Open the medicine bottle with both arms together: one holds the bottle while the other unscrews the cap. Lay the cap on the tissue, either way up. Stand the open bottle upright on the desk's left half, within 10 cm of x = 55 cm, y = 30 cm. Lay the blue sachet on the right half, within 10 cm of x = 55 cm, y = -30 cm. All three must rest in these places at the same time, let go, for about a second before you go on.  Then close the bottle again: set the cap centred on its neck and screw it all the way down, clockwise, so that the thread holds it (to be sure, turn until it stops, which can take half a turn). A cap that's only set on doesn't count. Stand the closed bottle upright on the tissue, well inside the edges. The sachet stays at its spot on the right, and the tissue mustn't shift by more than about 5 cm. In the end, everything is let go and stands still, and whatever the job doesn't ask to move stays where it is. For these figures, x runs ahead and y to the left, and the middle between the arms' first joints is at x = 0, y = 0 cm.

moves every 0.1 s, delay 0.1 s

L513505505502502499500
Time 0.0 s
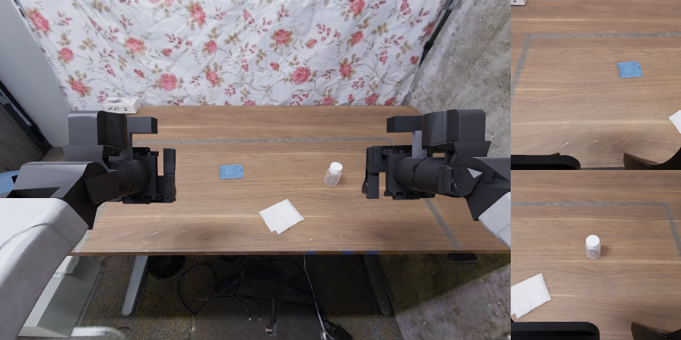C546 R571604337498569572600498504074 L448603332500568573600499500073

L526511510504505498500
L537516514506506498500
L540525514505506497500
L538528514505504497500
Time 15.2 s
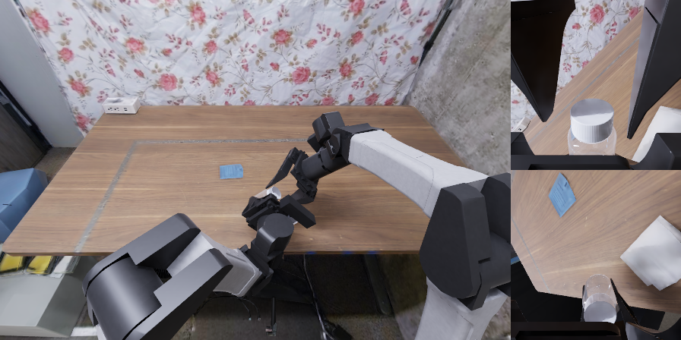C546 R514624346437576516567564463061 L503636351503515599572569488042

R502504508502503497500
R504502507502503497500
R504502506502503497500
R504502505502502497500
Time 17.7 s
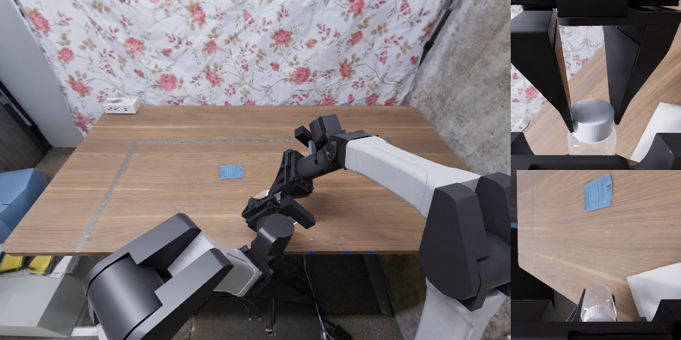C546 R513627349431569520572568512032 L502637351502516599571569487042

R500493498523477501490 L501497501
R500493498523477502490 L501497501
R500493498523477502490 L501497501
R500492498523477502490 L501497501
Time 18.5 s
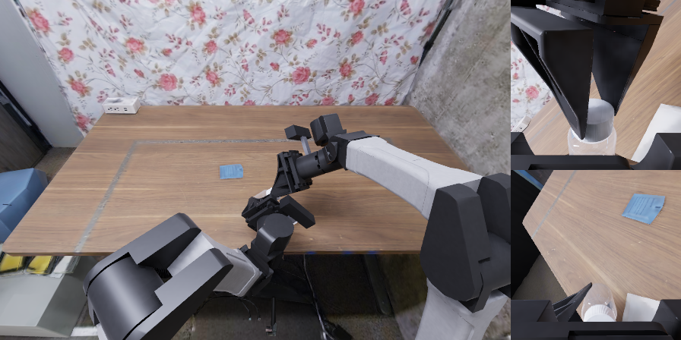C546 R514627349422561516556554563032 L502637351502515599571569488042

R504489497522477502490
R505488497521478502490
R505487497521478501490
R509483497515484501490
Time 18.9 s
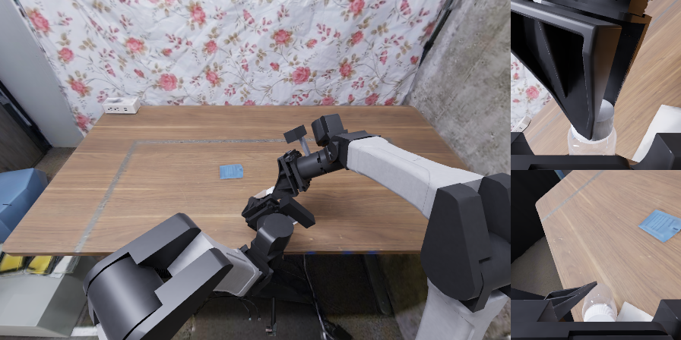C546 R514626349419557511540541582032 L502637351502515599571569488042

R513478497509489501490
R517475497504494501490
R519473497502496501490 L498503499
R514478497 L497504499498500503490
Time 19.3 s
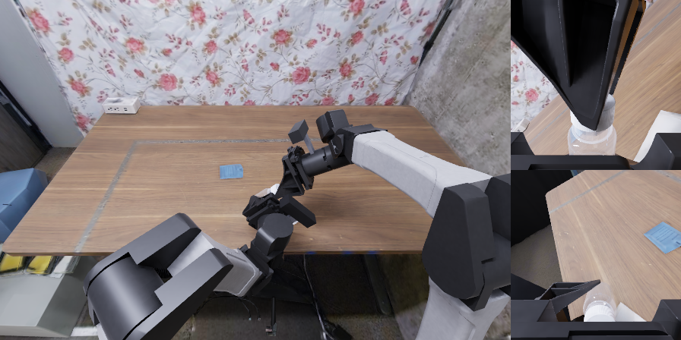C546 R517623349418556508531532589032 L503635352504513599573568488042

R508483496 L497504499498500503490
R502487494 L497504499498500502490
R500487495 L497504499
R500487496 L497504499
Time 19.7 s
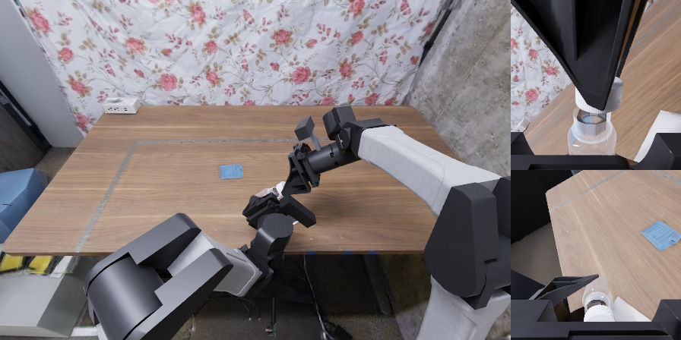C546 R520621349418557508531532589032 L503635352504513599573568488042

R500487497 L498504499
R500487498 L498504498
R500490500 L498503499
R501493500 L499502499
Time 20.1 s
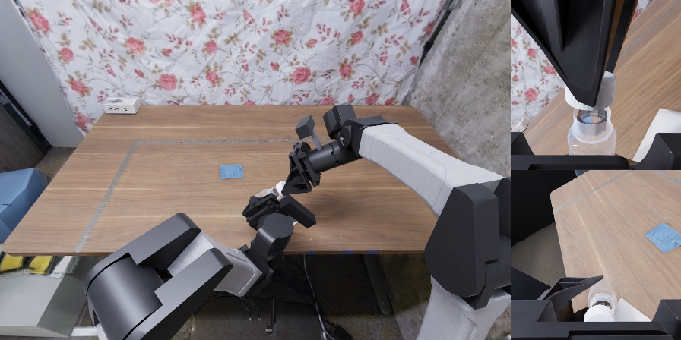C546 R519619349417556506529533590032 L503636352504514599572568488042

R501496500
R501497500
R500497501
R500497501
